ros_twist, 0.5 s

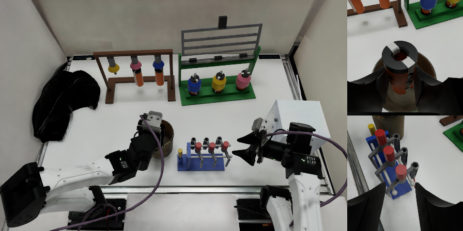R 169 -190 190, 44 85 -28, 89 -45 2, 46. L 257 89 165, 94 -23 -23, -25 -97 -2, 37. Camera -178 14 954, 52 1 -85, 0 -100 -2

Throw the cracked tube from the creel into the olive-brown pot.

right_twist: {linear: {x: 0.000, y: 0.000, z: 0.000}, angular: {x: 0.00, y: 0.00, z: 0.00}}
right_gripper: {position: 0.046}
left_twist: {linear: {x: -0.001, y: -0.002, z: -0.021}, angular: {x: 0.00, y: 0.00, z: 0.00}}
left_gripper: {position: 0.068}
